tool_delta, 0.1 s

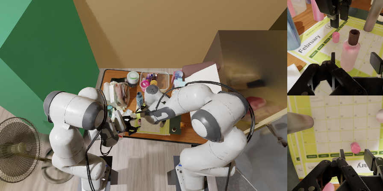R 56 1143 452, 1 100 -2, -99 1 17, 40. L -36 1156 387, 82 44 37, 42 -2 -91, 65. Camera 1207, 1 88 47, 100 -1 0

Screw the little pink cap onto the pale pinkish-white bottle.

R499509514499498499501 L503499515500502502499
